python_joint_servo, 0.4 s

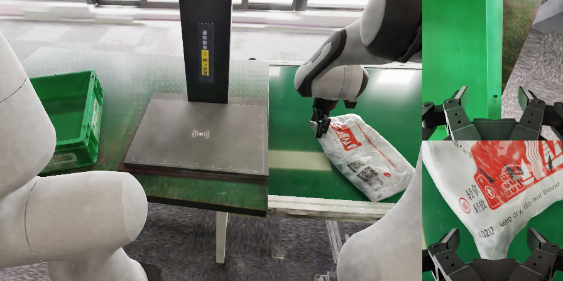R joints 2 41 0 -105 0 147 42, 637 -236 -10, 0 0 -100, -100 -7 0, 85. L joints 19 5 32 -146 -6 150 80, 276 610 100, 0 -1 -100, -93 -37 1, 63. Camera -134 1 671, 68 13 -72, 18 -98 -1
right.servo_j([0.029, 0.724, -0.009, -1.839, 0.003, 2.562, 0.735])
right.gripper.move(0.085)
left.servo_j([0.335, 0.092, 0.566, -2.548, -0.099, 2.618, 1.391])
left.gripper.move(0.063)

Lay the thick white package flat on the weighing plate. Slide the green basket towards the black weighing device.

right.servo_j([0.024, 0.725, -0.004, -1.831, 0.004, 2.548, 0.733])
right.gripper.move(0.032)
left.servo_j([0.340, 0.100, 0.562, -2.552, -0.112, 2.636, 1.401])
left.gripper.move(0.009)
